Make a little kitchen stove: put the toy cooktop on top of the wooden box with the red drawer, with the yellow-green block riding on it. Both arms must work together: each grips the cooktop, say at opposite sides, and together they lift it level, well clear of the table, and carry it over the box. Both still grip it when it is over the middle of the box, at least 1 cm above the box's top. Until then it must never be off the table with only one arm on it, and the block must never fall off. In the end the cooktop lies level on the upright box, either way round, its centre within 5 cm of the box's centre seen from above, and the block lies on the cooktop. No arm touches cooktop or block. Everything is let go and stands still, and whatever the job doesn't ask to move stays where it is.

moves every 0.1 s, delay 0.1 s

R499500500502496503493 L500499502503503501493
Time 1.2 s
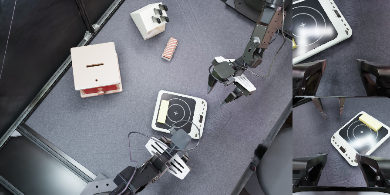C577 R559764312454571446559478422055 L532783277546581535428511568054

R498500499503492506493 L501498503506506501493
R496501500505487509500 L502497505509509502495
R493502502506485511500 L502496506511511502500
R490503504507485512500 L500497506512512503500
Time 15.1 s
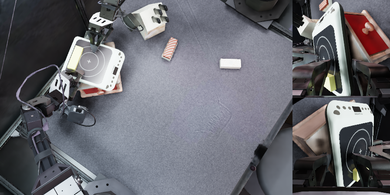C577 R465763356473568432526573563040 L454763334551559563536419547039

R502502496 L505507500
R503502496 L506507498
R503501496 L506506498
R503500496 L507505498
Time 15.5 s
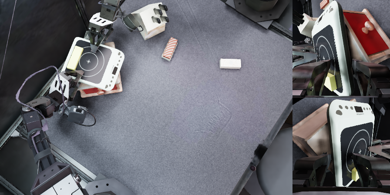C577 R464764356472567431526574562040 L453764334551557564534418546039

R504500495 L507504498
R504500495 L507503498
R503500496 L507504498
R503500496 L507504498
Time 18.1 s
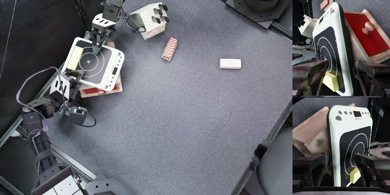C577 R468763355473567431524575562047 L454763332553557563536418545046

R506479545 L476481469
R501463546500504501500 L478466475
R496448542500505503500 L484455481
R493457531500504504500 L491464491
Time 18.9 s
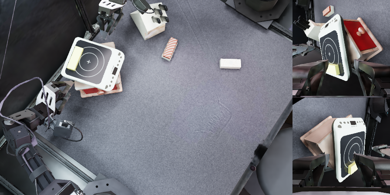C577 R474754363477568430525573563047 L447753322554559561535419547046

R487486520499505504500 L494491501
R490488516499504503500 L495492501
R493491510500503503500 L497495501
R497494503 L499497501
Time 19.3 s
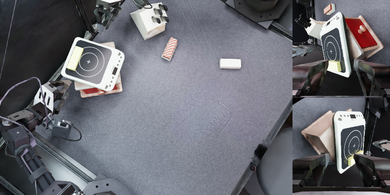C577 R471751368473567431526574562047 L446751322552558562535419547046

R500497500
hold
hold
hold
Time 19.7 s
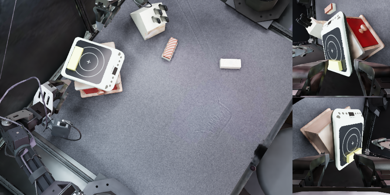C577 R471750368471567431525574562047 L446751322552558563535419546046

hold
hold
R501502499
hold
R501502499
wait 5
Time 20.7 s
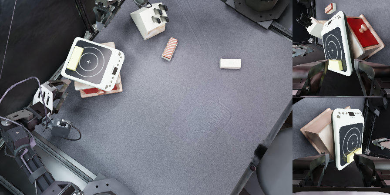C577 R471750368471567431525574562047 L446751322552558563535419546046

hold
hold
hold
hold
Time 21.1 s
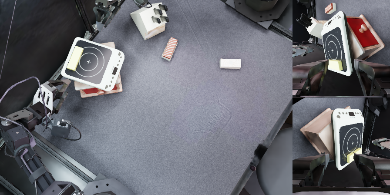C577 R471750368471567431525574562047 L446751322552558563535419546046

hold
hold
hold
hold
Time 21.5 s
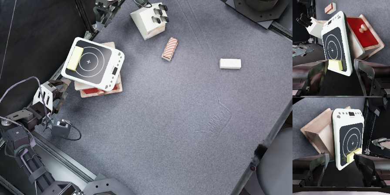C577 R471750368471567431525574562047 L446751322552558563535419546046

done
